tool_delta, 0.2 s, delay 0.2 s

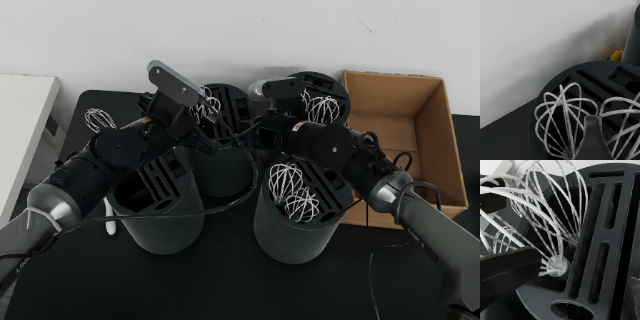R 11 576 374, -57 61 55, 82 38 43, 0. L -62 525 373, 45 54 71, 81 10 -58, 46. Camera 800, 0 88 47, 100 0 0

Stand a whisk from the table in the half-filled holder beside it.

R483507509500495502500 L474499513521500487494
